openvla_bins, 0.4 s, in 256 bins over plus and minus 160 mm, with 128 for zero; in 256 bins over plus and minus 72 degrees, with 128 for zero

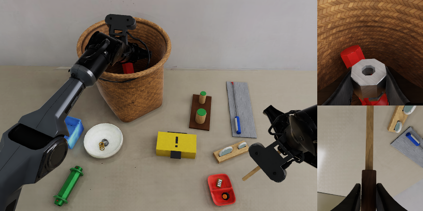R 290 86 592, 27 26 93, -57 -73 37, 15. L -93 -163 817, 12 -17 98, 99 12 -10, 33. Camera 723, 0 -63 -78

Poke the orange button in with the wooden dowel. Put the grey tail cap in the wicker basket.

128 128 128 128 128 128 0 128 118 116 136 128 127 129
